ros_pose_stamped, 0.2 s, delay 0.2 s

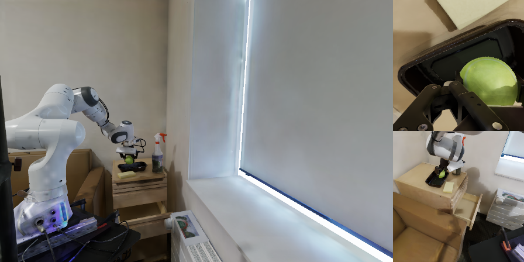R 709 329 88, 30 26 -92, -52 85 7, 59. Camera -369 -813 534, 88 46 -13, 46 -88 3
pose: {position: {x: 0.7087, y: 0.3289, z: 0.0885}, orientation: {x: -0.259, y: 0.944, z: 0.086, w: 0.185}}
gripper: {position: 0.0593}

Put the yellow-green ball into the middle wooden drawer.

pose: {position: {x: 0.6567, y: 0.2806, z: 0.0891}, orientation: {x: -0.298, y: 0.935, z: 0.112, w: 0.156}}
gripper: {position: 0.0191}
